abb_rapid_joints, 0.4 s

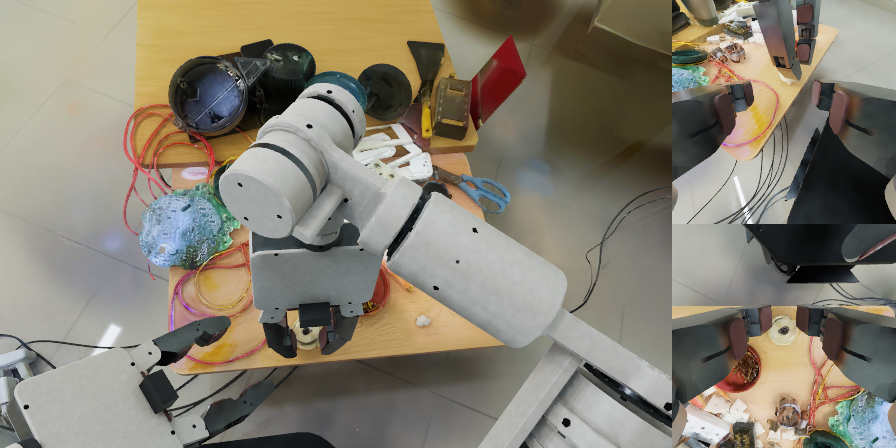R joints 138 -103 35 56 43 -104 55, 382 -137 45, -24 1 -97, 4 100 -1, 41. L joints -67 -79 148 -114 9 41 3, 365 -35 78, 39 -68 -62, -87 -50 0, 102. Torso joints 24. Base. Camera 234 -71 813, 42 -16 -90, -12 -99 12
T_ROB_R: MoveAbsJ [138.2,-103.3,34.8,56.4,43.4,-104.0,55.4], vmax, fine, tool0;
T_ROB_R: g_MoveTo 40.5;
T_ROB_L: MoveAbsJ [-67.5,-79.2,148.1,-114.0,9.4,41.2,3.2], vmax, fine, tool0;
T_ROB_L: g_MoveTo 101.8;
Set_torso [24.2];
Set_base [0.0,0.0,0.0];

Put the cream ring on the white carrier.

T_ROB_R: MoveAbsJ [138.5,-102.5,33.2,56.8,45.0,-103.3,56.3], vmax, fine, tool0;
T_ROB_R: g_MoveTo 40.1;
T_ROB_L: g_MoveTo 101.4;
